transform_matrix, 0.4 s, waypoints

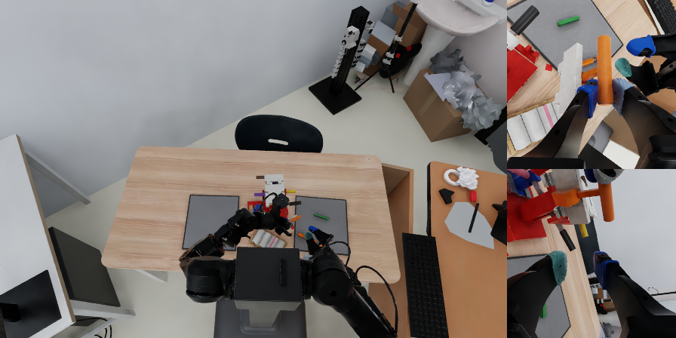R 201 -160 180, 85 51 -12, 29 -26 92, 23. L 224 -82 215, 13 -75 -65, -68 -55 49, 12. Camera -111 17 1246, 47 2 -88, 2 -100 -2
right matrix: -0.442 0.287 0.850 0.201 0.817 -0.263 0.513 -0.160 0.371 0.921 -0.118 0.180; gripper: 0.023
left matrix: 0.724 -0.676 0.134 0.224 -0.374 -0.549 -0.747 -0.082 0.579 0.491 -0.651 0.215; gripper: 0.012

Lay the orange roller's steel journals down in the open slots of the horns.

right matrix: -0.284 0.528 0.800 0.197 0.821 -0.298 0.488 -0.184 0.495 0.796 -0.349 0.155; gripper: 0.030
left matrix: 0.502 -0.826 0.257 0.228 -0.474 -0.512 -0.717 -0.073 0.723 0.238 -0.648 0.216; gripper: 0.000
